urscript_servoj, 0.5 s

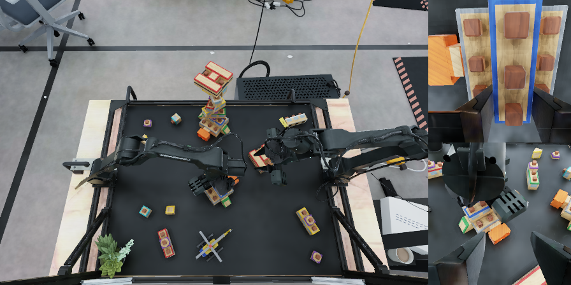R joints 0 62 48 -27 0 0, 2 -130 196, 1 76 -65, 100 -1 0, 46. L joints -3 130 109 -69 -1 53, -22 24 50, 1 1 -100, -55 83 0, 31. Camera -295 17 1010, 41 0 -91, 0 -100 0
servoj([0.0068, 1.0776, 0.8455, -0.4749, 0.0027, -0.0003]) # right
rq_move(110) # right
servoj([-0.0476, 2.2646, 1.8969, -1.2110, -0.0124, 0.9252]) # left
rq_move(155) # left

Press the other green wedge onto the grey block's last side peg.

rq_move(108) # right
servoj([-0.0652, 2.2648, 1.9025, -1.2106, -0.0075, 0.6294]) # left
rq_move(255) # left
